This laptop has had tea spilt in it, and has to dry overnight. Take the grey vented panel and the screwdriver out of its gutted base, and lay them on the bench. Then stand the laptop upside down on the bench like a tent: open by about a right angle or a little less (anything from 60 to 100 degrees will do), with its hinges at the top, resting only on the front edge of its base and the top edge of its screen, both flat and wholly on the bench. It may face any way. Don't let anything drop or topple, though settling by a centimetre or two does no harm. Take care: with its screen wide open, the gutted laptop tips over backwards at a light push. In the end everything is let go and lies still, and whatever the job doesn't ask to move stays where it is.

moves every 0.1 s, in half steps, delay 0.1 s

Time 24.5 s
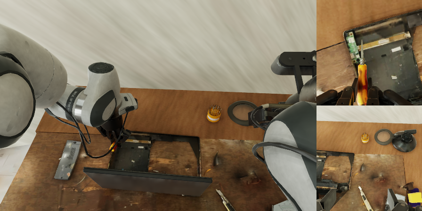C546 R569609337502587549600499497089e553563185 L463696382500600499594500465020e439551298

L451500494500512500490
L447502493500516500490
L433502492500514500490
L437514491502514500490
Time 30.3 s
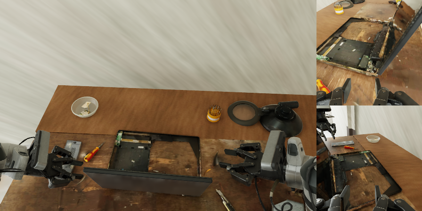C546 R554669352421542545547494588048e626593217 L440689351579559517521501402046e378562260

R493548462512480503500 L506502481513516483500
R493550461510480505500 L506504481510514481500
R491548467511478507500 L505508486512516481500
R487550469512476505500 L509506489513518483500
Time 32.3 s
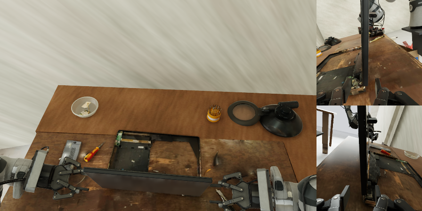C546 R545694334405526516510475596048e632615224 L447695344597525497491523403046e360596260

L500496500
L498496500
L498496500
L498496500
L500496500
L500496500
L500496500
L500496500
L500496500
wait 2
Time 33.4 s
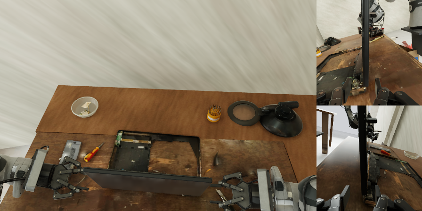C546 R545694334405525516510475596048e632615224 L447695344597525497491524403046e360595260

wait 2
R484506503 L514500497
R470510507502498502500 L530502493502496500500
R453514510 L546508496
R453514512 L546510498
R463512509e507504532 L536510501e492530499
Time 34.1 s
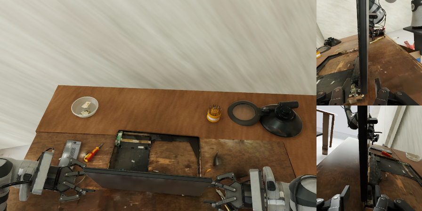C546 R539696335404524515509474596048e633617227 L454695343597525499492524403046e360596260

R472508506e506498528 L528510504e492530499
R476508506 L522508502
R478506506 L518504500
R486502505 L510504499
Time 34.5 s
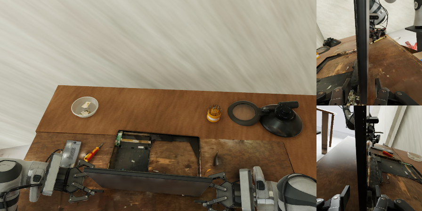C546 R533697336404525515508474596048e634618232 L460697343597524499493525403046e359600261

R496500502500500500460 L504504502500500500460
R500500502500500500460e500496504 L500502502500500500460
R500500502500500500460 L500502502500500500460
R498500500500500500465 L500502502500500500466
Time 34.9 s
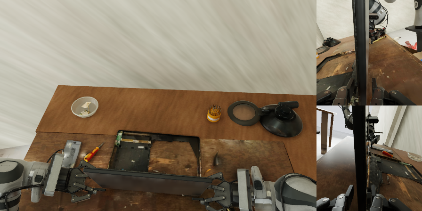C546 R532698336404524515509474596031e634618233 L461697343597525499493525403030e359600261

R498500500500500498475 L500502502500500500476
R498500502500500500484 L500502502500500500485
R498500502500500500488 L500502502500500500488
R498500502500500500488 L500502502500500500488
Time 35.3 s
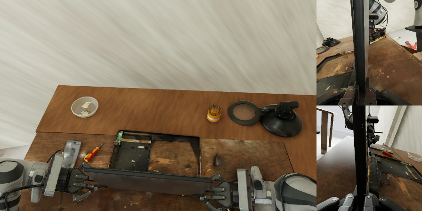C546 R532698336404525515509474596013e634617234 L461697343597525499492525403012e359600261

R498500502500500500488 L500502502500500500488
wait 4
R498500502494500501490 L500502504494500501490
R498500504488500501490 L501500506488500501490
R499498508480500502490 L501500508480500502490
R499498510474500500490 L501500510474500504490
R499500510470498501490 L501502512470500505490
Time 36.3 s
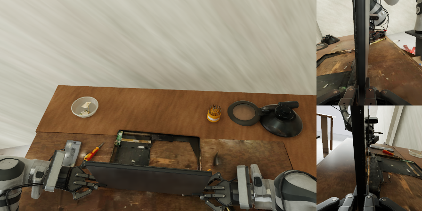C546 R532697337404525513509485598013e634616236 L461697344597525496492514401012e360600264

R499500510470498503490 L501502512470500503490
R499500510472500502490 L501502510474500502490
R501500510476500502490 L501502508476500502490
R501500508482500502490 L501502506480500504490
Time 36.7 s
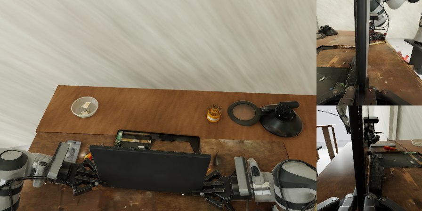C546 R532697339404525507509506599013e635613244 L461697346596525491492493401012e362597271

R501500508486500501490 L500504504486500501490
R500500504494500501490 L500502502494500501490
hold
hold
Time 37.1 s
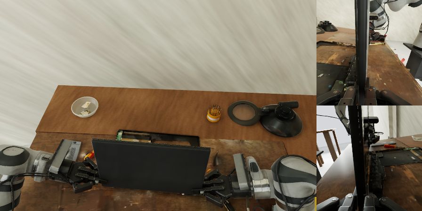C546 R532697340403525505508514599013e635611247 L461697346596525489492484402012e364595274

hold
R500480504494502501490 L500482504494500501490
R501460508490502501490 L501462506490500501490
R501426512480500502490 L501426512480502502490
R501406514474498502490 L503406514474502502490
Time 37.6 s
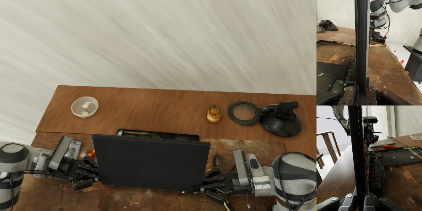C546 R532695341403525505509518598013e635610247 L461695347596525488493481402012e364594274

R504400518468498503490 L504400518468502503490
R504406518464500503490 L504406520464500501490
R502416520462500505490e491464511 L504414522462502501490
R502420522462500505490e491472515 L504418524462502501490
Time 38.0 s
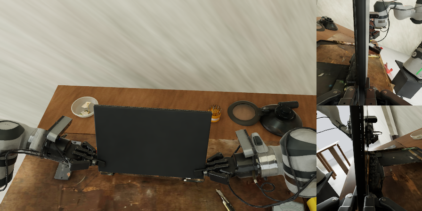C546 R533674346403524498509544589013e633597250 L461675352595524481494455411012e370580276

R502424522462500505490 L504420524462502501490
R502426522462498505490 L504422522462500501490
R502430522462498505490 L504428522462500499490
R502436522462498505490 L504432524462500499490e528476524
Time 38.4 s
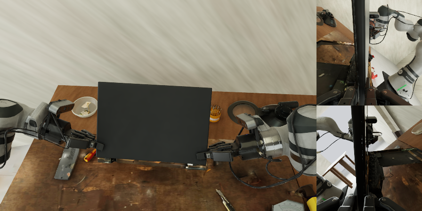C546 R533660351402520491507568573013e631591254 L461661357595520475496431428012e376574280

R504440522462500505490 L504438524462502499490e529484530
R504444522462500505490 L506442524464502501490
R504450522462500505490 L504448524464502501490
R502456522462498505490 L502454522462502501490
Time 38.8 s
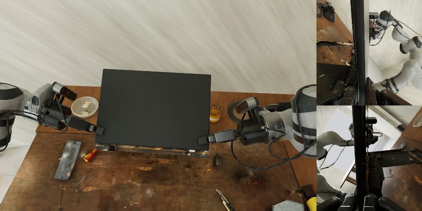C546 R534649356402514487505586550013e628586260 L462650362594514470498413450012e381572285

R502462524462498505490e494502527 L502460522462502499490
R504468524462500505490e496506526 L504466524462502499490
R504476522462500505490 L504472522462500499490
R504480522462500505490 L504476524462502501490
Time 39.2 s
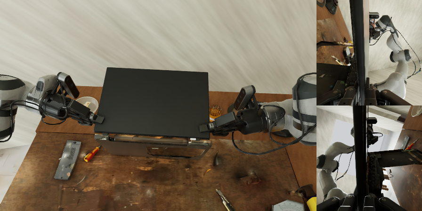C546 R534643361402507484503597524013e627586267 L462644367594507467500403478012e382574291

R502486524462498505490 L504482524462500501490
R502492526462498505490 L504488526462502499490
R504500524462500505490 L504496524462502499490
R504504524462500505490 L504498526462502499490
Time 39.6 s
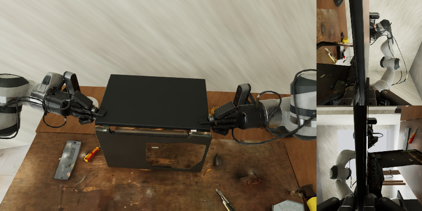C546 R534642366401500483501600495013e625587273 L463644372594500467503400506012e384579296

R504508524462500505490 L504502524462500499490
R502512524464500507490e500534526 L504506524462500499490
R502518524462500507490e500538526 L502512524462500499490e513530531
R504524524462500507490 L504516526462502499490e515532533
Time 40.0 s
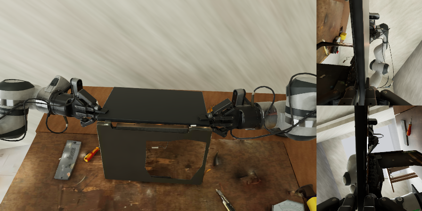C546 R535646371401493485498594467013e624592280 L463648377595493468504406535012e385586302

R504530526462498505490 L506524528464502501490
R502532526462498505490 L504528528464502499490
R500544524464498505490 L502540524464500499490
R502546520468500505490 L502542522468500499490
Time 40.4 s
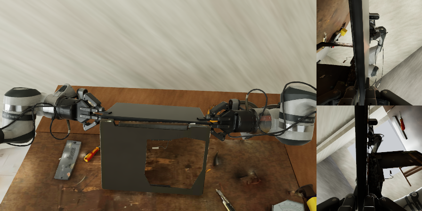C546 R535655377402486488496581441013e623599286 L464656382595486471507420560012e387595308

R503530514478500506490 L503524516478500498490
R503520510484498503490e501532508 L503514514484502499490
R501518508484498503490 L503510510486502499490
R501522506486498503490 L503514510488502499490
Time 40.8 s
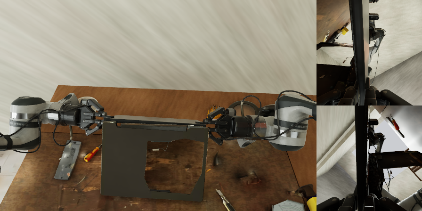C546 R536663380402483491494570429013e622606290 L464664385595483474508431572012e388603312

R500518504488500503490 L503512508490500497490
R500506502492498503490 L503500506492500497490
R500502502494498503490 L503496506494500497490
R500504502 L503496506
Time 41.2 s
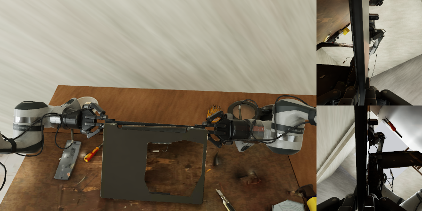C546 R536668381402481492494564424013e622610291 L464669386595482476508437577012e389607313

R502508500496500502490 L503500506496502496490
R502508500494500503490 L502500504494502497490
R502512502492500503490 L502502504494502499490
R500510502 L502500504
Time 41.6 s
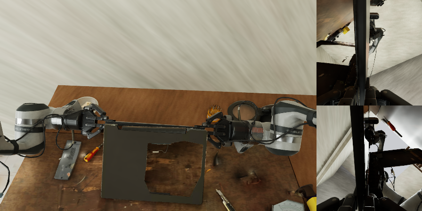C546 R536669381402480492493562422013e622611292 L464671387595480475508439579013e390610314

R500506502 L502494504
R500506502 L502494504
R500506502 L502494504
R500506502 L502494504
R500506502 L502494502
R500506502 L502494502
R500506502 L502494502
R500506502500500498534 L502494502500500498534
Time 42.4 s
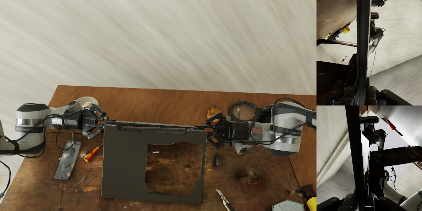C546 R536670381403479492493561421013e622612292 L464671387595480475508440580012e390610314

R500506502500500498534 L502494502500500498534
R500504502500500498532 L502494502500500498533
R504502498498500500523 L496500498500500500524
R508502495498500500514 L494500499500498500515
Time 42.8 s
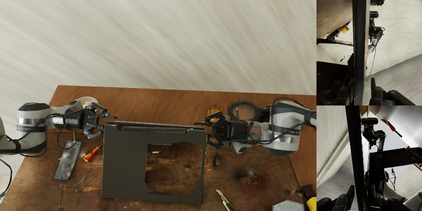C546 R535670382402480492493562421032e621612293 L465671388595479475508440580031e390610315

R506500495500500500505 L496500498500500500507
R506498495
R506498495
R506500495
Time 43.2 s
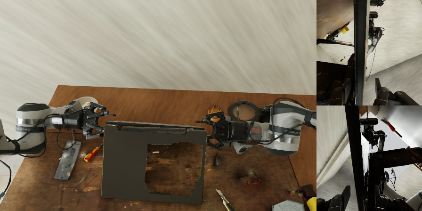C546 R535671382402480493493561421047e621612293 L464671388595480476507440580047e390610314

R506500495
R506500495
R506500495
R506500495
R518502496 L486502501
R530504499 L472504506
R554500503 L447504513
R565498504 L437502516
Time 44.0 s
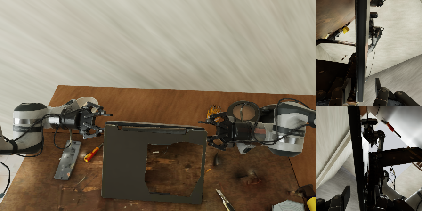C546 R539671382402480493493561421047e622613292 L462671388595480476508440580047e390611314

R554498503 L447500513
R544474502 L457472512
R541446504 L461446513
R537444505 L465444511
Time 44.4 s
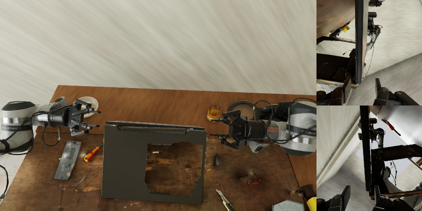C546 R550669383402479493493561421047e623614290 L450670391595479476507440580047e389616314

R524460500 L478464504
R502488500 L498488500
L504496502
hold
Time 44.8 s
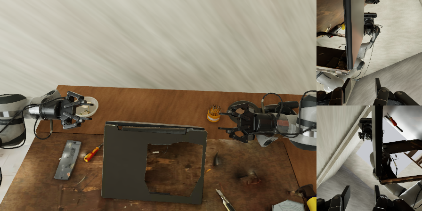C546 R555661383402480492494561421047e624609288 L445661392595480475508440580047e387612312

hold
hold
hold
hold
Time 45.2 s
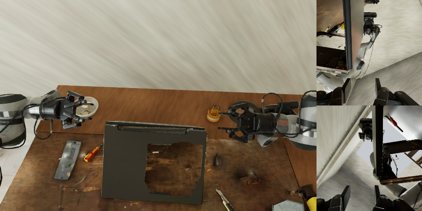C546 R555661383402480492493561421047e624609288 L445661392595480475508440580047e387612312

hold
hold
hold
hold
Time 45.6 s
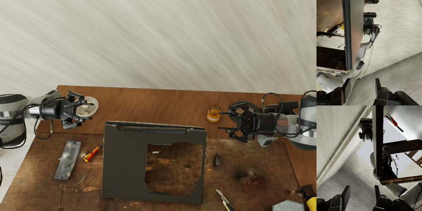C546 R555661383402480493493561421047e624609288 L445661392595480476508440580047e387612312

hold
hold
hold
hold
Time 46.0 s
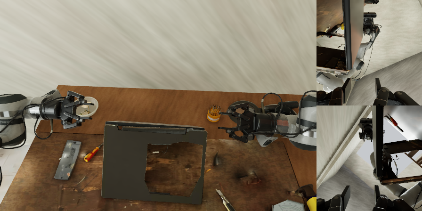C546 R555661383402480493493561421047e624609288 L445661392595480476508440580047e387612312

done
